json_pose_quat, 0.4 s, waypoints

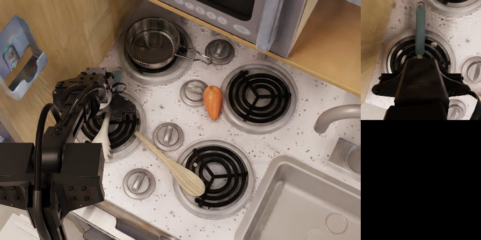R 291 146 34, 20 7 -98, 34 -94 0, 25. Camera -1 -144 878, 36 19 -91, 47 -88 0
{"arm": {"position": [0.291, 0.146, 0.034], "rotation": [0.017, -0.979, -0.173, -0.104], "gripper": 0.025}}

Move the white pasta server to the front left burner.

{"arm": {"position": [0.288, 0.148, 0.038], "rotation": [0.015, -0.979, -0.178, -0.096], "gripper": 0.027}}
